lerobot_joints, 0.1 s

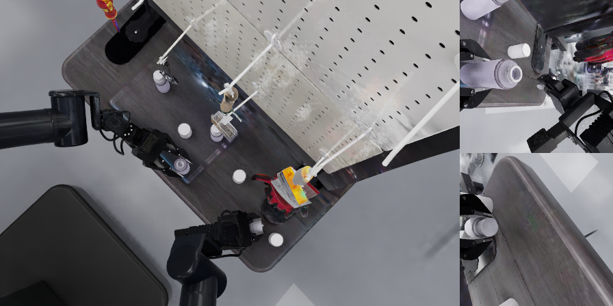R joints -46 -34 85 -68 63 7 55, 523 -264 42, 44 -29 -85, 57 82 2, 27. L joints -39 12 -70 -37 30 -15 -39, 492 -35 69, 22 -85 -47, -97 -25 0, 32. Camera 485 -192 1401, 9 8 -99, 73 -69 1
{"right_j1.pos": -46.0, "right_j2.pos": -33.8, "right_j3.pos": 84.8, "right_j4.pos": -68.3, "right_j5.pos": 63.1, "right_j6.pos": 6.7, "right_j7.pos": 54.7, "right_grip.pos": 25, "left_j1.pos": -39.3, "left_j2.pos": 12.2, "left_j3.pos": -70.2, "left_j4.pos": -37.4, "left_j5.pos": 29.6, "left_j6.pos": -14.8, "left_j7.pos": -38.6, "left_grip.pos": 30}

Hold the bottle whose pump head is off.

{"right_j1.pos": -45.6, "right_j2.pos": -32.4, "right_j3.pos": 85.4, "right_j4.pos": -65.9, "right_j5.pos": 64.1, "right_j6.pos": 7.2, "right_j7.pos": 53.3, "right_grip.pos": 0, "left_j1.pos": -39.3, "left_j2.pos": 12.2, "left_j3.pos": -70.2, "left_j4.pos": -37.4, "left_j5.pos": 29.7, "left_j6.pos": -14.8, "left_j7.pos": -38.6, "left_grip.pos": 0}
